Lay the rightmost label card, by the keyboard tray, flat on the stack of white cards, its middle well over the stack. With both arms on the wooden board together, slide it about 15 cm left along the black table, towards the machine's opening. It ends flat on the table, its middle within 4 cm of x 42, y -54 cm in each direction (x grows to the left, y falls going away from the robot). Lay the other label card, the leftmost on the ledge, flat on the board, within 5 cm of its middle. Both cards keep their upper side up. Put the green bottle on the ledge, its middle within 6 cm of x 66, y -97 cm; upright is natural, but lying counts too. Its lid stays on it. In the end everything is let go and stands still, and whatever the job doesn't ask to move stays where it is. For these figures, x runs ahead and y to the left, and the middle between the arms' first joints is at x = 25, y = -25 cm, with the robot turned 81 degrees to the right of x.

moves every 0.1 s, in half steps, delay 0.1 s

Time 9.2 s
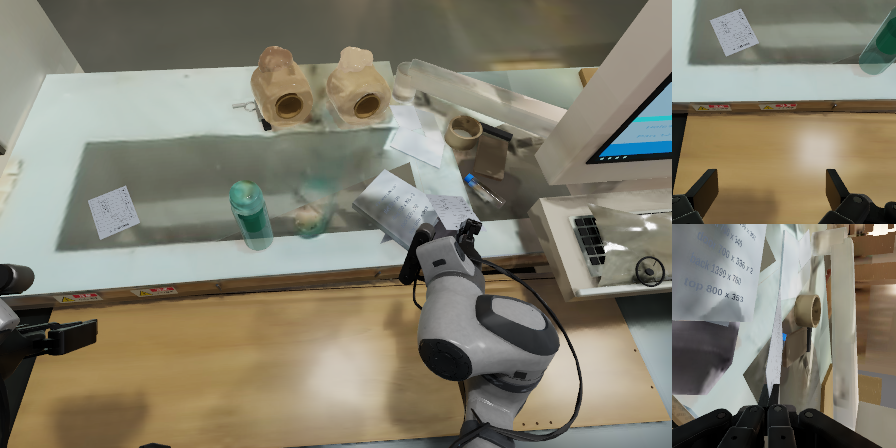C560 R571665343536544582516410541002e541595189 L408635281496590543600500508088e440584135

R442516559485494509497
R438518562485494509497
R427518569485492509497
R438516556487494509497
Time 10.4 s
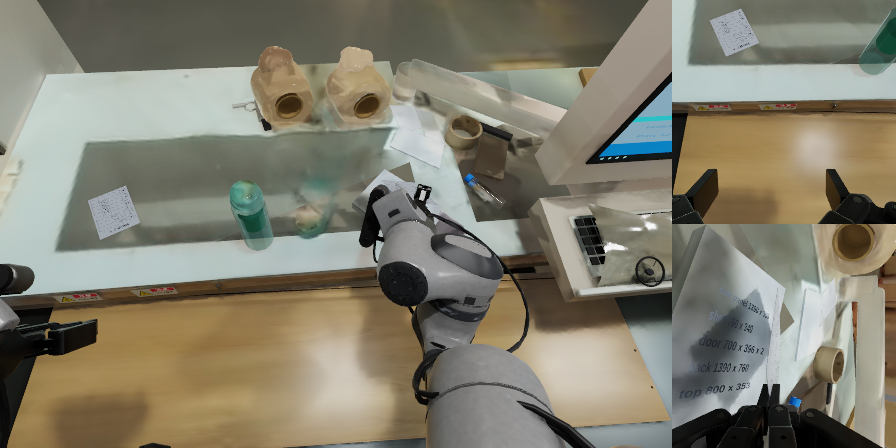C560 R551672362527557578517418554008e545584213 L408635281496590543600500508088e440584135

R485540492500500504512
R487548489
R489552487
R492554481504502504500
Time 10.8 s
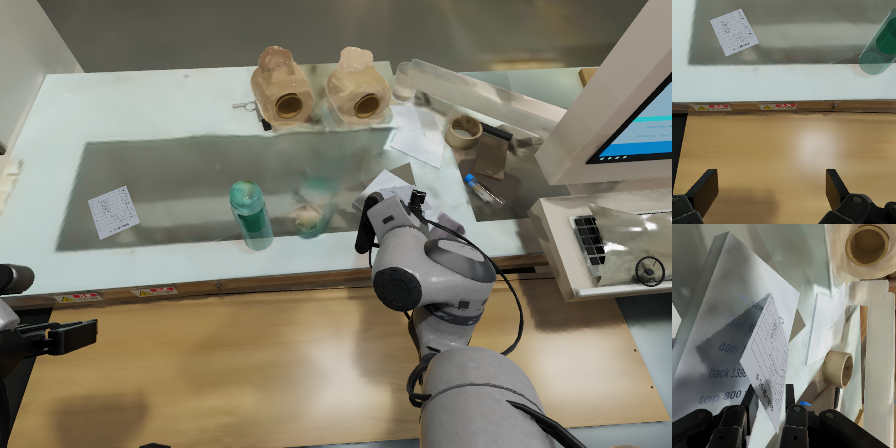C560 R549676360527558577516419556026e544585213 L408635281496590543600500508088e440584135

R492552477506502505500
R489538467505502507500
R486524460505502507500
R482512458505500507500
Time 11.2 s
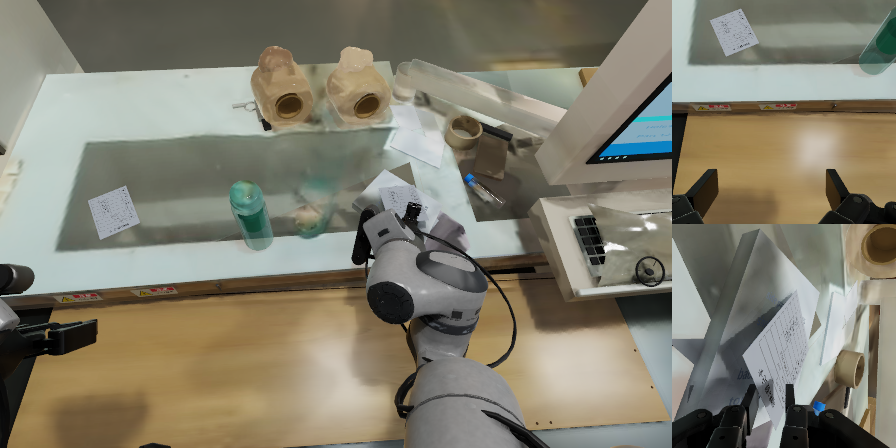C560 R548682356527558576515419556026e541588211 L408635281496590543600500508088e440584135

R487504469505500507500
R493500473505502507500
R498498478505504507500
R500500478505504507500
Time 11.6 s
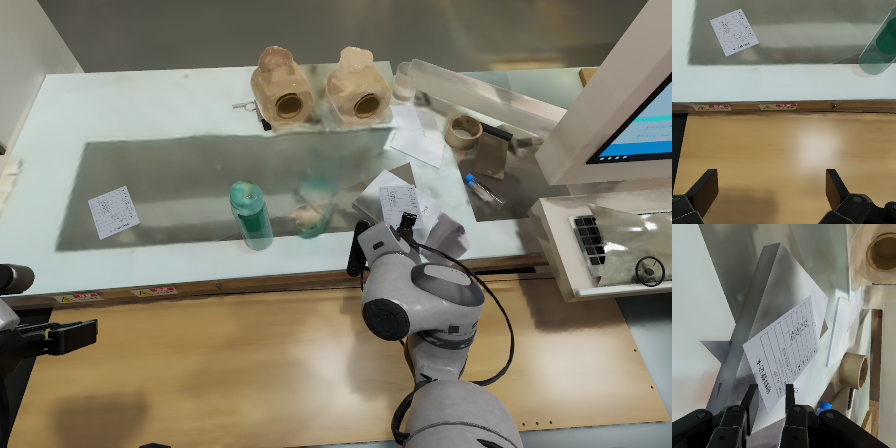C560 R545683351526558577515419557026e541589206 L408635281496590543600500508088e440584135

R500500478505504507500
R500500478503504506500
R498500478504506504500
R500500480504506504500
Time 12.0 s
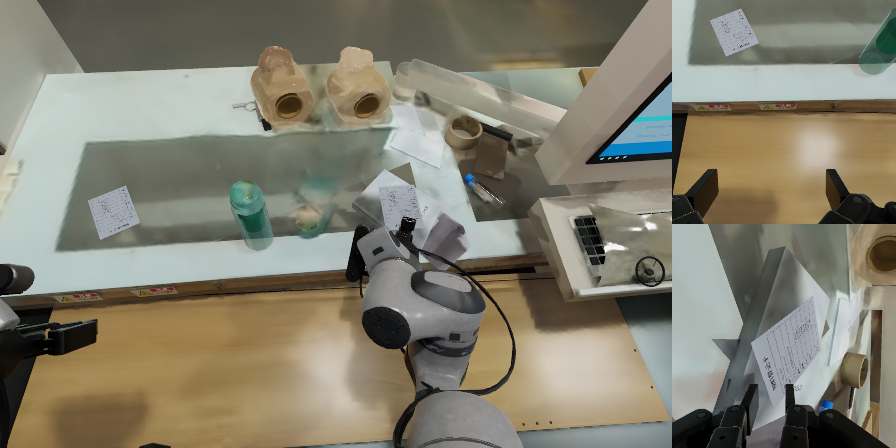C560 R544682349525558577515419556026e542588204 L408635281496590543600500508088e440584135

R500502484503506506500
R501502488503504506500
R505504492503504506500
R507504495503504506500
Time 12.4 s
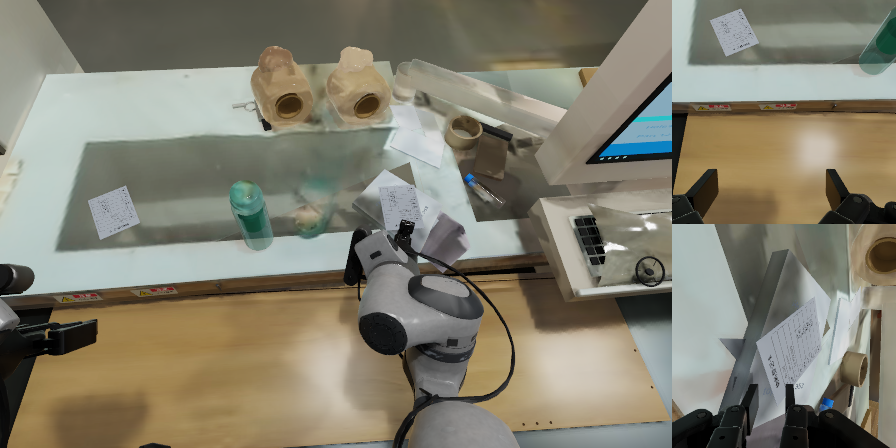C560 R544682347526558577515419556026e542588202 L408635281496590543600500508088e440584135

R504504496503504506500
R502502496503504506500
R500502496504502504500
hold
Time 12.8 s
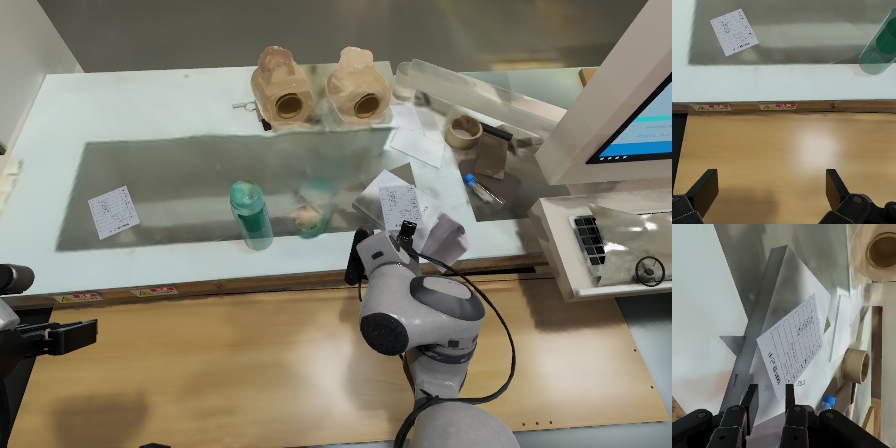C560 R544682346526558577517419556026e542588201 L408635281496590543600500508088e440584135

hold
hold
hold
hold
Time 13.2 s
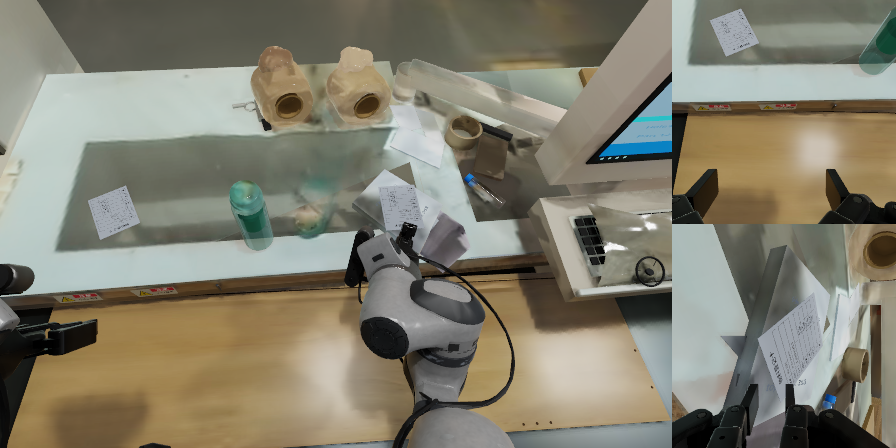C560 R544682346526557578518418554026e542589200 L408635281496590543600500508088e440584135

hold
hold
hold
R522490482490498503500 L502512502499498494495
R542482464480494504500 L504526502499496490495
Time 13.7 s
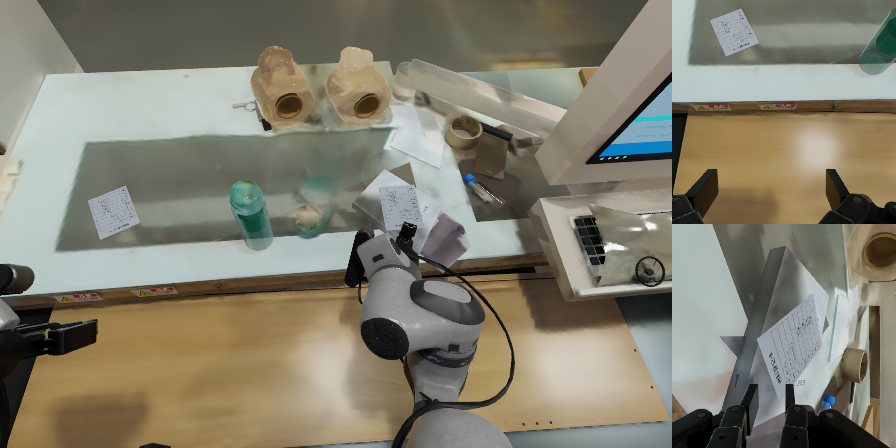C560 R544682346526557578518418554026e542589200 L408636281496590543600500508088e440584136

R560476444471492505500 L506538505500494484500
R548488440469490505500 L505534507500494484500
R549498430461488506495 L505534509502492482500
R554504425457486506495 L507534511502492482500
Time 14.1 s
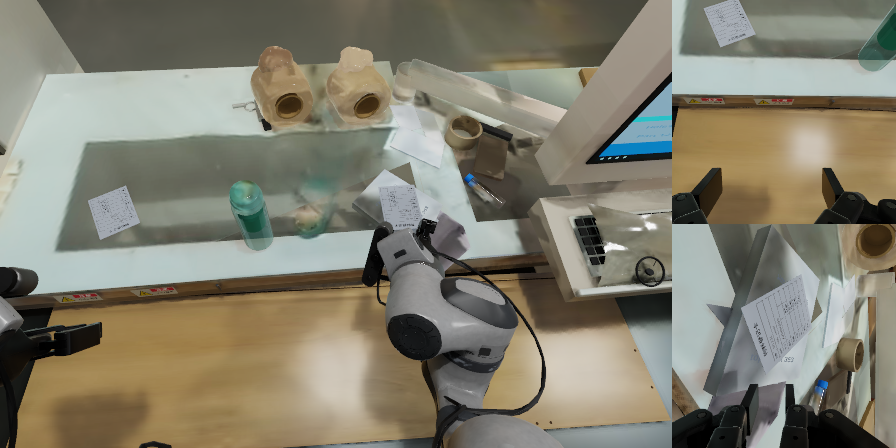C560 R552675342524561576518421558025e551580197 L409640280500591542599496510083e439583136

R562502420455486506500 L507538511502492480500
R549516430459488504500 L507532511502492482500
R547526426457486504500 L507532511502492482491
R551522427458486502500 L509534513502492482491
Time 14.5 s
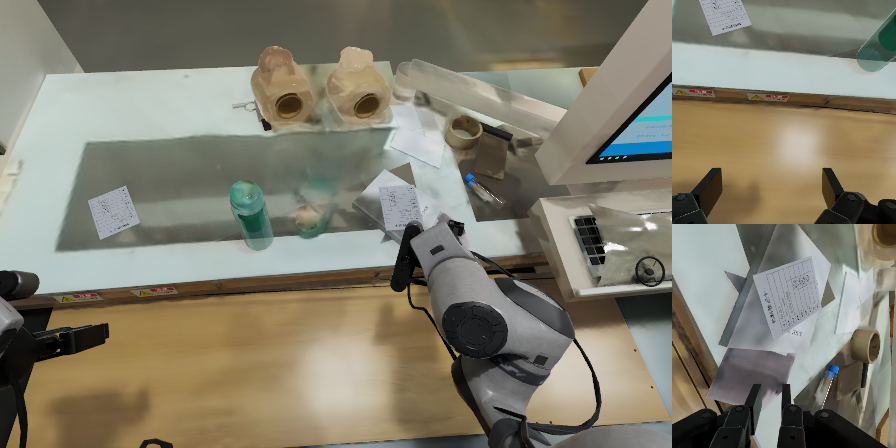C560 R560669334518571568519430569020e572567195 L409645281505591541598489513082e438582138

R562508424456486500500 L511538513500492480493
R551510435464488498500 L511532511502492482500
R551508433464486498500 L513532513502494482495
R557502429464486498500 L513532513502494480495
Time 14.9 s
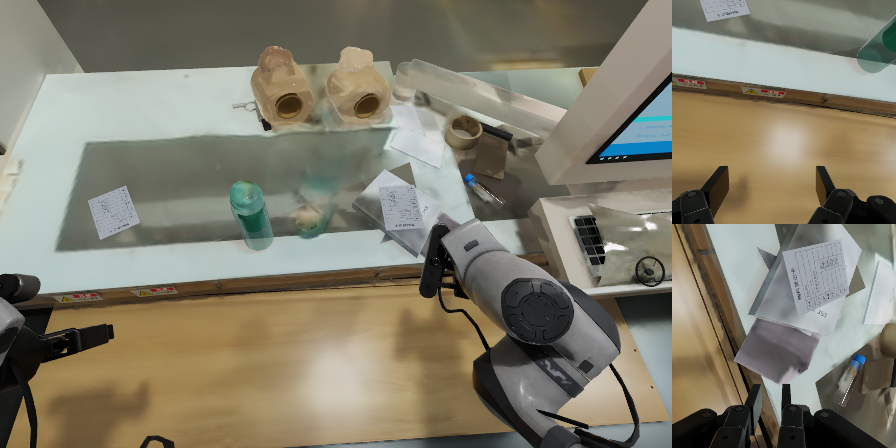C560 R568668326512582556518443580020e591561192 L409650281510591541597482517074e437579140

R570492422464484498500 L515536513502494478495
R561490434470486497500 L515530513502494482500
R561488430470486497494 L515532513502494482495
R566488426468484497494 L515534515502496482495
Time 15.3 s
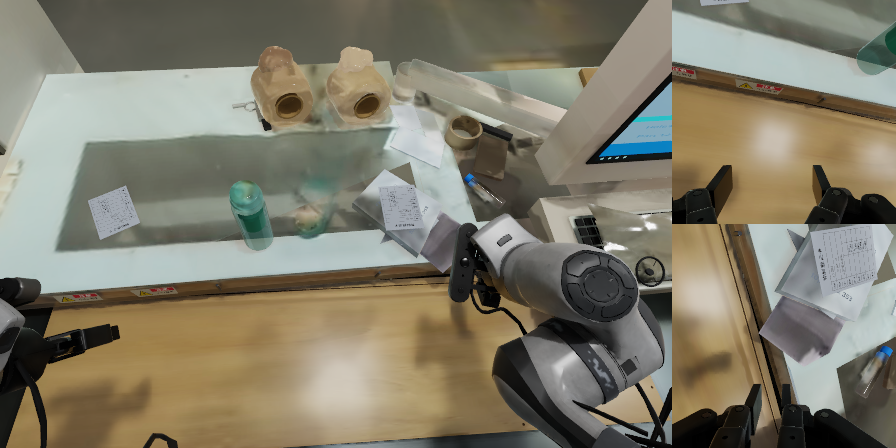C560 R576665319508589544516455588020e603562187 L409655282516590541594474520069e435577142

R574486421464484498495 L515538515502494480500
R563490434472486499500 L513530513502496482500
R565490436470484499500e546520462 L513532513502496482500
R567490434468484501500e543518470 L513532513502496482500
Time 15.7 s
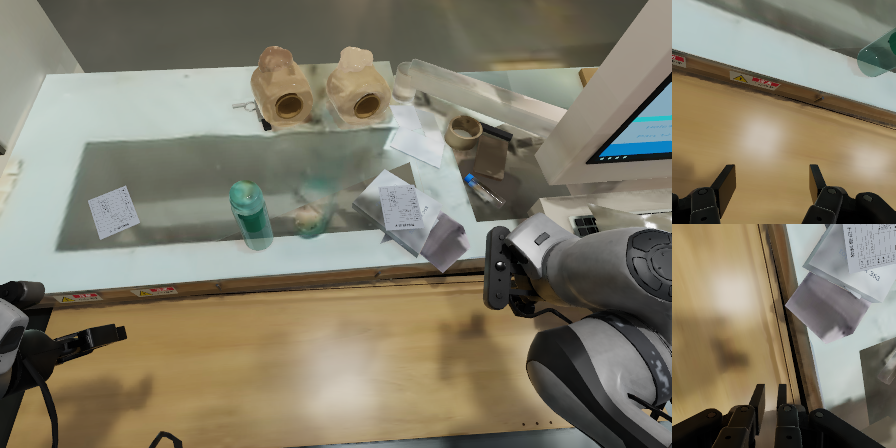C560 R585662311505594533512467594014e610565179 L410661282522589540591467524064e432575145

R577490429464482502500 L513538515502496480500
R562490446470486501500 L511530513502498484500
R567490450474486499500 L511532513502498484491
R571492449476486500500 L511534515502498484491
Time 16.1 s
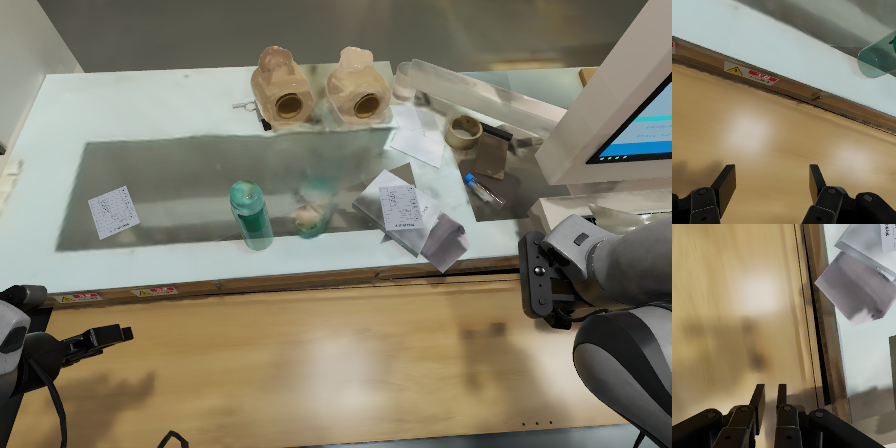C560 R594661304501598522509478597014e615567175 L411665283527587540588460527064e429573148

R586494444474486499500 L511538515504496482493
R577494453478488498500 L511532513503498486500
R587496456484490496494 L511532513502496484495
R595498457488490495494 L511534513502496484495
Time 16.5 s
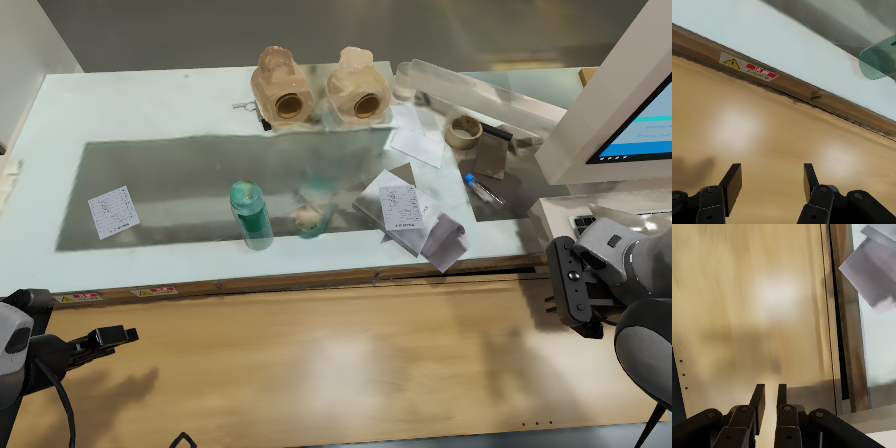C560 R603659298496599512505488599013e617569172 L412671284533585541584454530055e424570152

R607500452491490493495 L509538513502496482500e466480543
R593502455491492493500 L507532513503496486500e472482537
R595506455493492493500 L507534513501496486496
R597512453490492495500 L507536513501496486500
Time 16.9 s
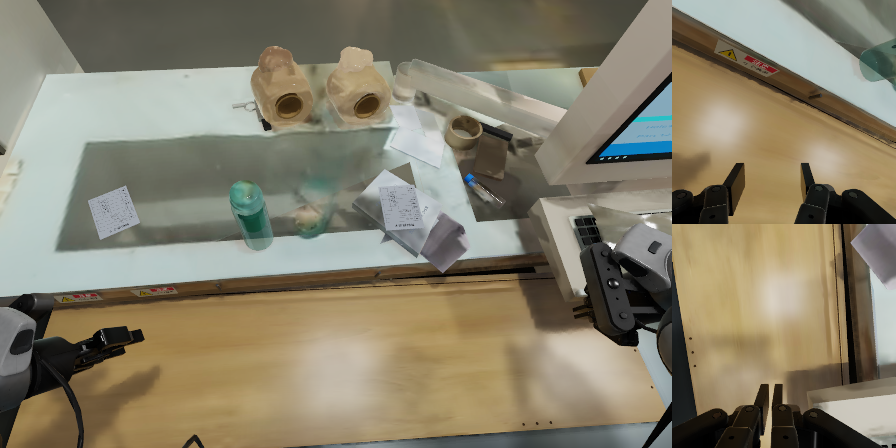C560 R614659294496599510503490599008e617571169 L413675285538583542579447532050e421568156

R607518450490492495500 L509538513502496482500
R591518455490492495500 L507532513501496486500
R593520457490492495495 L505532513501496486495
R595522457490492495495 L503532514501496486495
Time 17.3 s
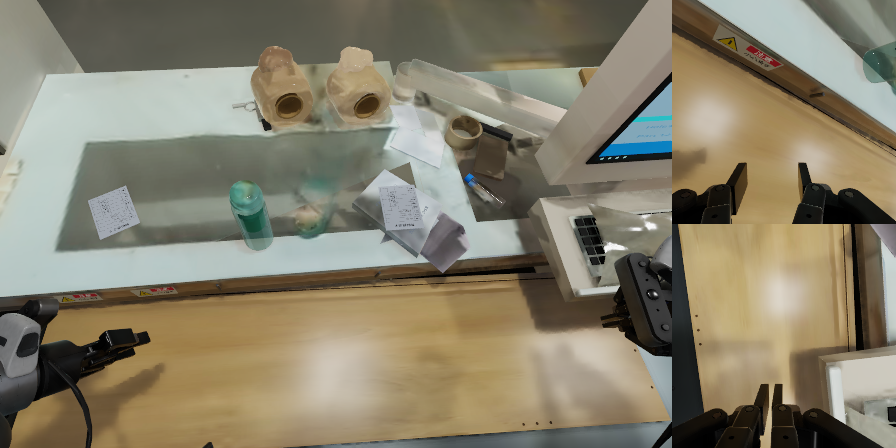C560 R625659291495599510502490600007e616573166 L414681285544580542573442535046e416566161

R605524456490492495500e500500500 L502536516502494484500
R590522459490492495500e502498502 L500528516501496488500
R592526463490492497500 L498530518501496488495e470486557
R598528465490492497500 L496530520501496486495e472486564
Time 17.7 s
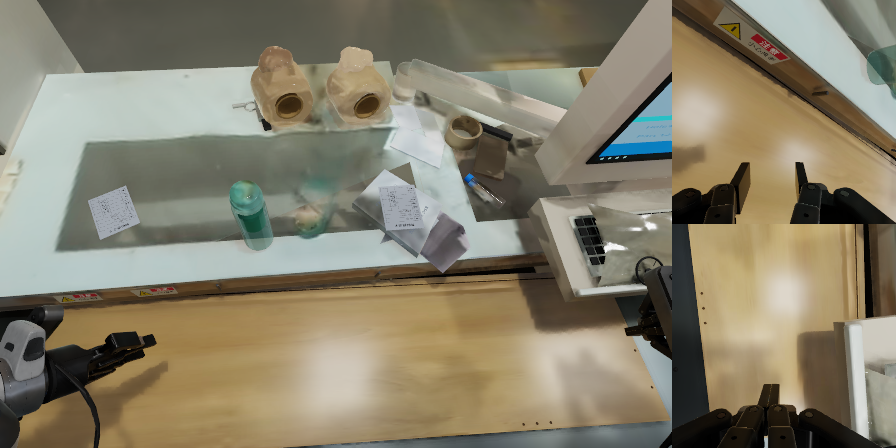C560 R636662287494599509501491600003e616574165 L415686285548576543567436537041e411565167

R610532467488492495490 L496536520501494486500
R597528473488492495497 L494532516499496490500
R599534477488492495497 L494532516499496490495
R600542480488492495500 L494534518499496488495
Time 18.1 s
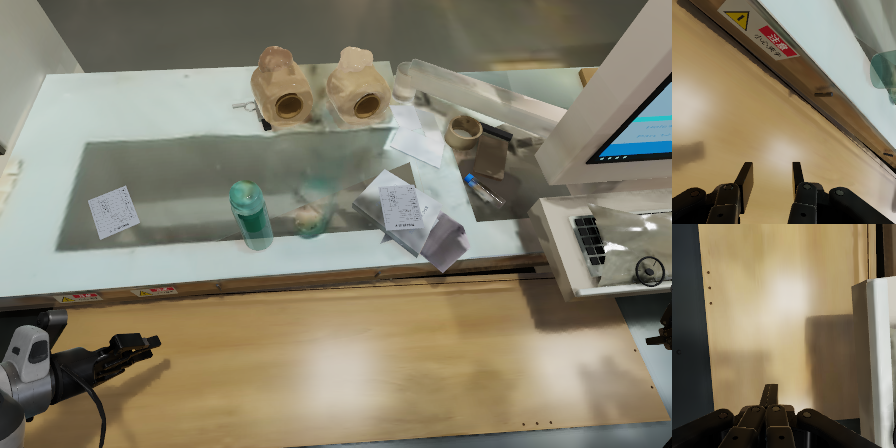C560 R647665284492599508499492600000e617573166 L416691286553572544561431539036e407564174

R611550479488492495500 L494536518501494486500
R596546479488492495500 L494530516501496488500
R596550481488492495500 L496526516501498492500e491490567
R598556483489492493500 L496522516501500492500e500490566
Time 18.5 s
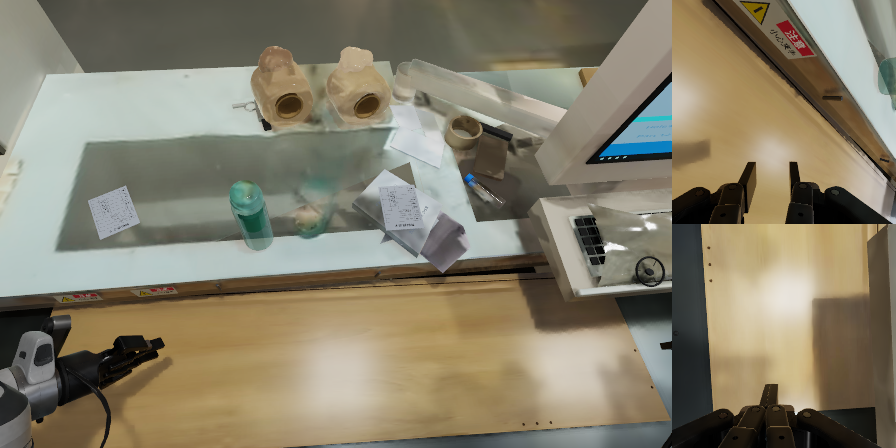C560 R657671283490599508498492600000e619570172 L416696286556569546555428542031e403563181

R604564484488492495500 L498524516501500494500
R588554484486492495500 L497520514
R586560486486490495500 L497518514
R585564492486490495500 L497516514
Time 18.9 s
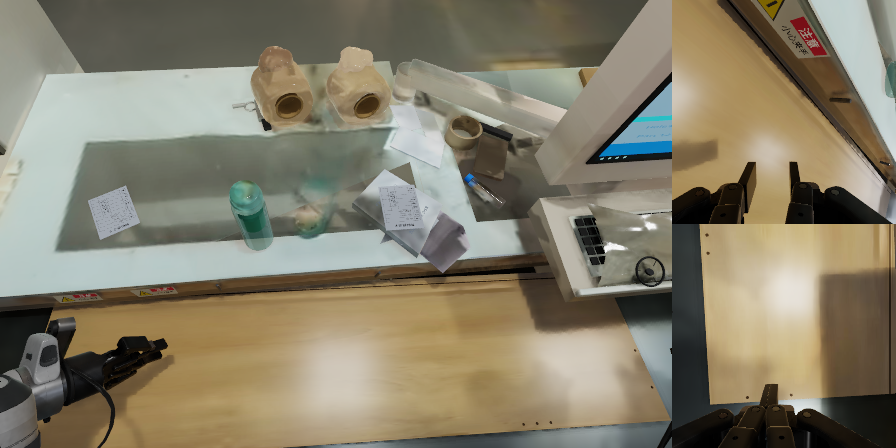C560 R667678282490599507497492600000e622566180 L416700287557568546552427543031e403563188

R589572493486490495500 L497516514
R577562491486492497500 L497512514
R579564492486492497500 L499512514e511494547
R581566494488490497500e517478636 L499514514e513494552
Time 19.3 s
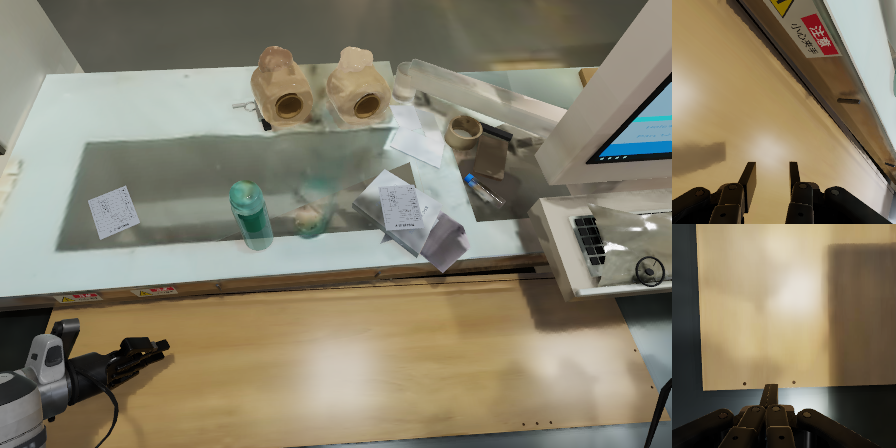C560 R676687283489599506496494600000e626563192 L416703287557568546552427544031e403562193

R589572495488490497500e508480668 L499516512
R579558492486490495500 L497514512
R581560490485490492500 L497514512
R581564492485490490500 L497514514
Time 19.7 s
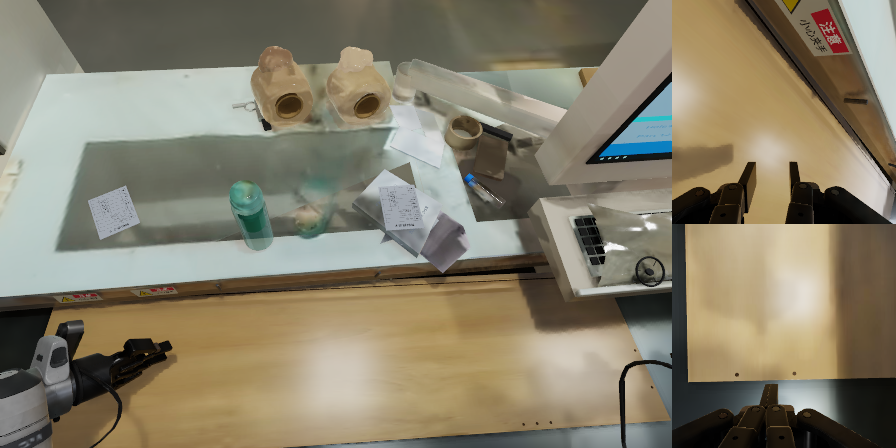C560 R682696284486599506495493600000e629561205 L416705287558568546552427544031e403562198

R589576491485488488500e434528763 L497516514
R588590482481488484500e475538717 L499518514
R571604475479488488500e516546664 L499520514
R547606472482490496500e547546613 L498520516
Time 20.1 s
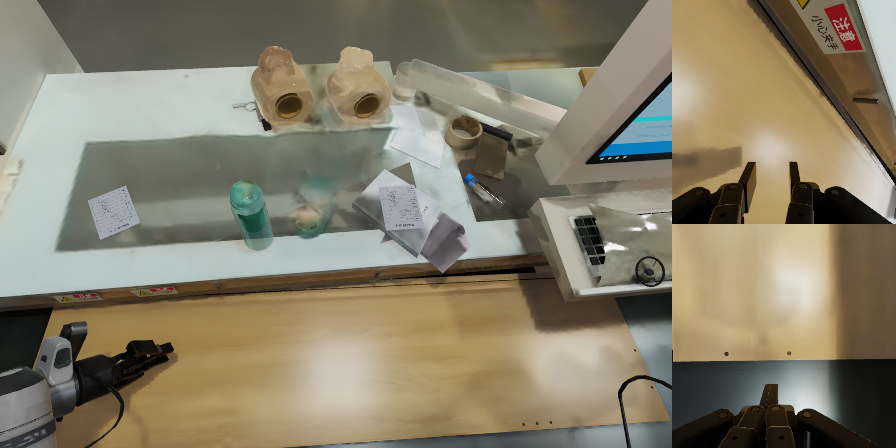C560 R691702286489599505494494600000e621561232 L416709286558568544553427544031e402563202

R530584477488492501500e552536565 L500512518506500499500
R518564484494492503500 L502510520506500497500
R511546491498492504500 L502508520506500497500
R504538496498492504500 L500508518506500497500
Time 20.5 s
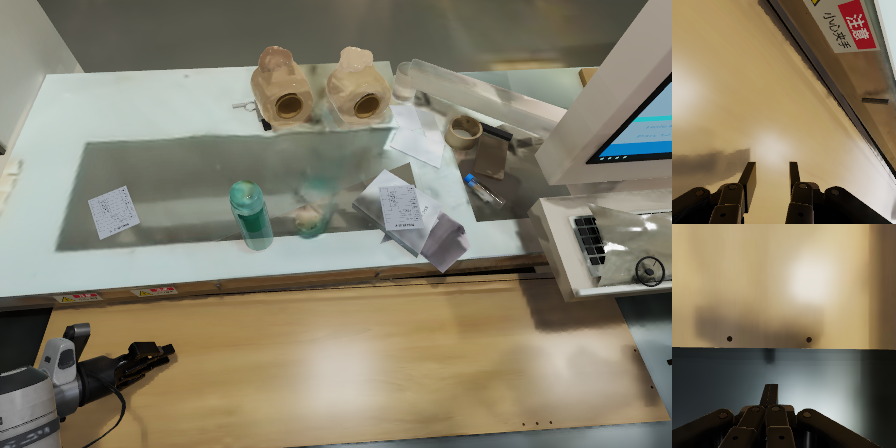C560 R695713284491600500493499600000e626565243 L416711286558569544553427544031e399564203

R501538494498494504500 L502508516506500499500
R501538492498494504500 L500508516506500499500
R501538490496492504500 L502508516506500499500
R501538490495492506500 L502508516
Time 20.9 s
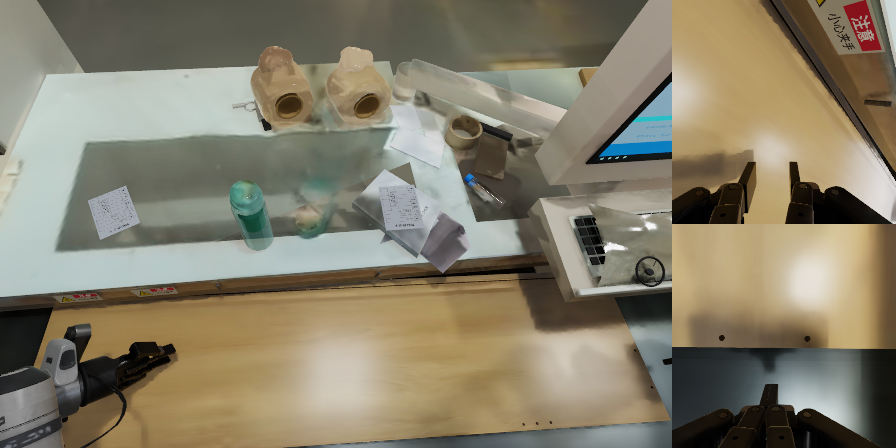C560 R695716284492600501493499600000e628567245 L416712286558568545553427544031e396566203

R501538490495492506500e535516507 L502508516e466518501
R501532490496492504500e536512502 L500506516e472516503
R501526488496492504500 L500504516
R500520484494494503500 L500502516
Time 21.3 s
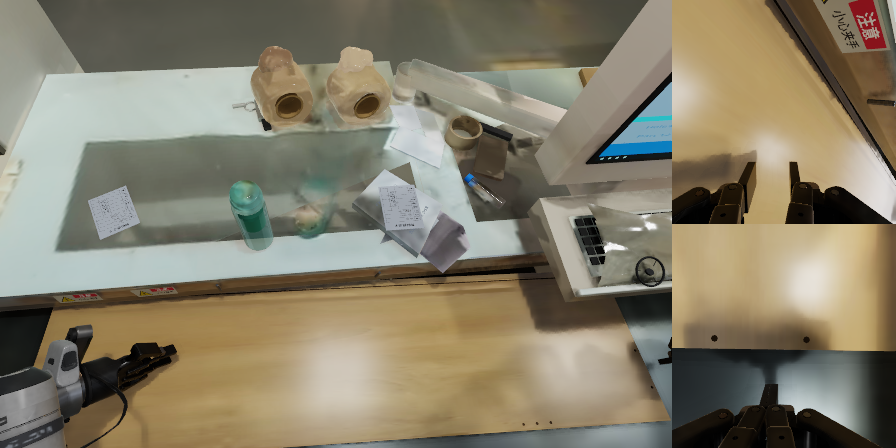C560 R696719285491600501492498600000e631568245 L416713286558568545552427543031e394566203

R497516486494494503500 L500500516
R495516487494494503500 L500500516
R495516487494494503500 L500500516
R497514488494496503500 L501500512
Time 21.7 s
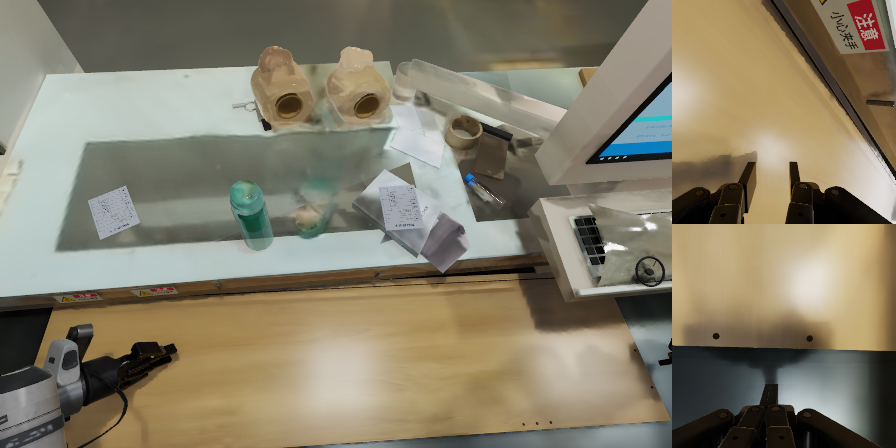C560 R696719285491600501491498600000e632568244 L416714287558568545553426543031e393567203

R497512490 L499500508
R499508494 L500500504
hold
hold
